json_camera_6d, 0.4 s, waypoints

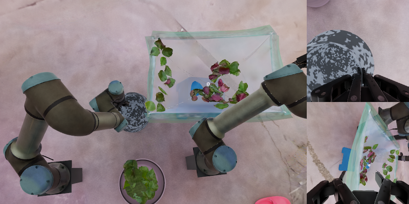R 743 -185 1128, -63 38 68, -75 -9 -65, 74. L -215 19 1373, -8 30 95, -96 -27 1, 5. Camera 1581, 8 -30 -95
{"right": {"position": [0.743, -0.185, 1.128], "rotation": [0.187, 0.923, -0.337, -0.754, -0.086, -0.651], "gripper": 0.074}, "left": {"position": [-0.215, 0.019, 1.373], "rotation": [-0.260, 0.914, -0.311, -0.963, -0.271, 0.008], "gripper": 0.005}}

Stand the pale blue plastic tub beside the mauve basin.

{"right": {"position": [0.743, -0.185, 1.128], "rotation": [0.186, 0.923, -0.337, -0.754, -0.086, -0.651], "gripper": 0.075}, "left": {"position": [-0.216, 0.145, 1.336], "rotation": [-0.480, 0.824, -0.301, -0.874, -0.480, 0.081], "gripper": 0.000}}
